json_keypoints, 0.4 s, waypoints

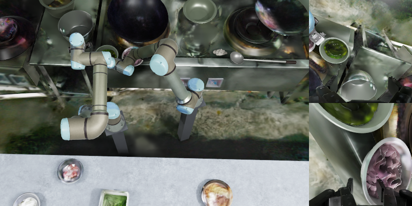R 431 86 72, 42 -42 -80, 50 -63 59, 45. L 377 374 444, 50 2 -87, -1 100 2, 87. Camera -880 293 1920, 44 -15 -89, -32 -95 0
{"right": {"points": [381.2, 136.6, 168.8, 415.3, 106.5, 53.2, 447.5, 65.4, 91.5]}, "left": {"points": [317.0, 371.2, 548.2, 376.0, 427.3, 445.0, 377.3, 319.9, 443.2]}}

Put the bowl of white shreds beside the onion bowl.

{"right": {"points": [353.8, 164.8, 224.4, 388.0, 135.2, 108.6, 420.4, 93.6, 147.2]}, "left": {"points": [317.0, 371.2, 548.3, 376.0, 427.4, 445.0, 377.3, 319.8, 443.3]}}
